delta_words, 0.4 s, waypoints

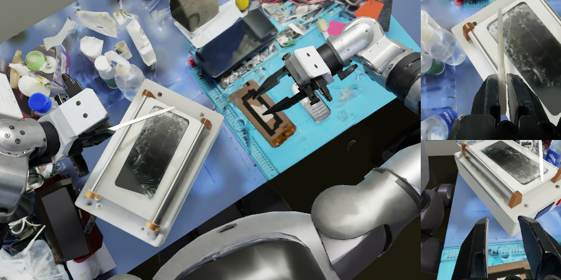R 88 561 169, -78 43 -45, -50 -1 86, 27. L -165 554 123, 49 82 29, 49 2 -87, 7. Camera 724, 0 98 19, 100 0 0

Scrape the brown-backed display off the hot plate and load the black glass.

R tipaway 0 close 1 L left 4 down 2 near 15 tipnear 1 tipright 1 close 7
